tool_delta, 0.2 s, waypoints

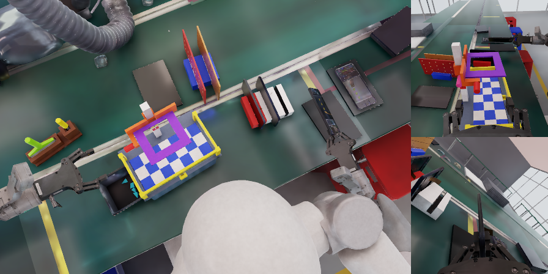R 395 931 299, -35 -1 94, 66 -71 24, 7. L -270 752 155, 82 26 50, 52 -1 -85, 67. Camera 1037, 0 96 29, 100 0 0

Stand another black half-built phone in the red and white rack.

R523499520500501519493 L500500500500500500501
